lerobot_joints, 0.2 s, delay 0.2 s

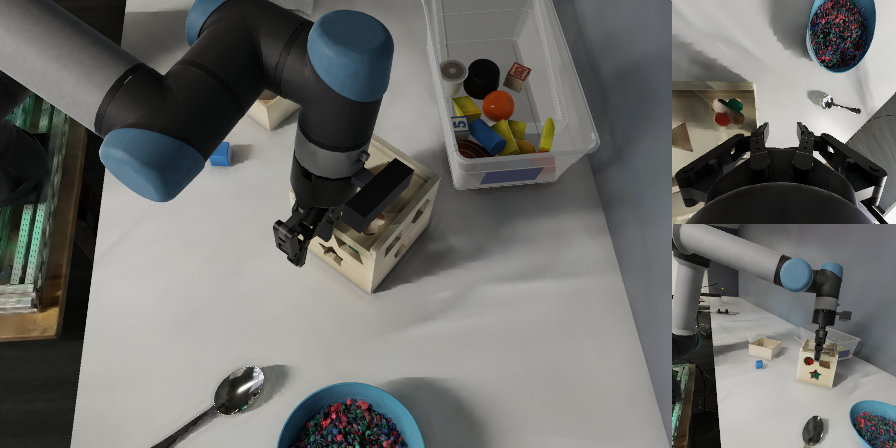R joints -214 -73 89 -103 -105 8, 528 -275 142, -18 -19 -97, -65 -72 26, 45. Camera 542 -604 841, 2 45 -89, 100 -6 -1
{"j1.pos": -214.3, "j2.pos": -73.1, "j3.pos": 88.9, "j4.pos": -103.4, "j5.pos": -104.9, "j6.pos": 8.1, "grip.pos": 53}

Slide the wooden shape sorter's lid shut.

{"j1.pos": -215.2, "j2.pos": -74.0, "j3.pos": 87.7, "j4.pos": -101.7, "j5.pos": -104.9, "j6.pos": 7.1, "grip.pos": 53}
